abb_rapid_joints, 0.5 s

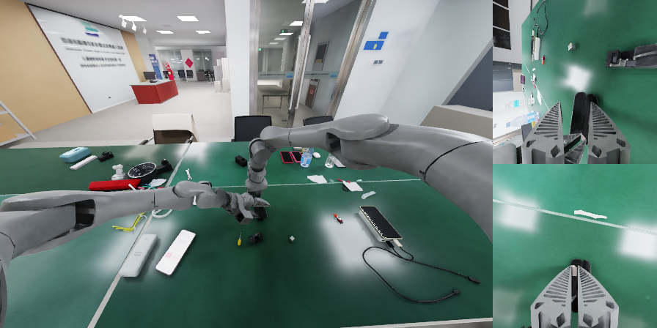R joints 38 -10 -113 -57 153 -49 -47, 564 -15 38, 11 3 -99, 24 -97 0, 11. L joints -6 55 91 -107 31 -9 -20, 489 -56 42, 28 -70 -66, -27 60 -75, 69. Base. Camera 49 27 647, 81 0 -58, -1 -100 -1
T_ROB_R: MoveAbsJ [37.5,-10.3,-113.4,-56.8,152.9,-48.9,-47.0], vmax, fine, tool0;
T_ROB_R: g_MoveTo 10.7;
T_ROB_L: MoveAbsJ [-5.8,54.7,90.8,-106.7,30.8,-9.3,-20.4], vmax, fine, tool0;
T_ROB_L: g_MoveTo 69.1;
Set_base [0.0,0.0,0.0];

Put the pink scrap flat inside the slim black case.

T_ROB_R: MoveAbsJ [38.0,-8.6,-117.3,-55.6,153.5,-47.8,-43.9], vmax, fine, tool0;
T_ROB_R: g_MoveTo 9.5;
T_ROB_L: MoveAbsJ [-5.9,54.6,90.9,-106.6,30.6,-9.4,-20.8], vmax, fine, tool0;
T_ROB_L: g_MoveTo 69.6;
